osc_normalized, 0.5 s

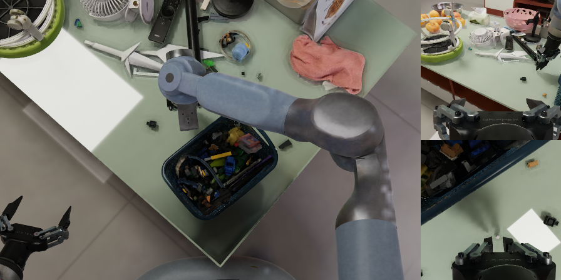R 541 41 20, 14 1 -99, -7 100 0, 19. L 292 333 206, 78 -22 -59, -25 -97 3, 103. Camera 127 4 1285, 25 -1 -97, -5 -100 0

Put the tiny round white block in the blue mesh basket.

[0.006, 0.004, -0.045, 0.000, 0.001, 0.012, 1.00, 0.000, 0.000, 0.000, 0.000, 0.000, 0.000, -1.00]
